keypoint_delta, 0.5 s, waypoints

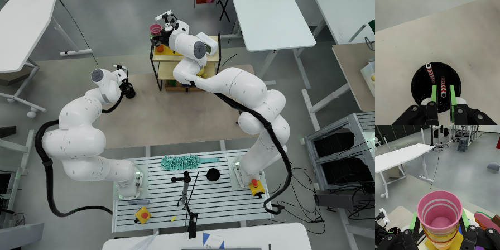R -176 714 795, -63 35 70, 74 0 67, 69. L -442 1058 687, 7 91 40, 99 0 -17, 18. Camera 1176, -1 93 35, 100 2 0

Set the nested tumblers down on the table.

R527489468494503497515507508 L503452500527496499493497513
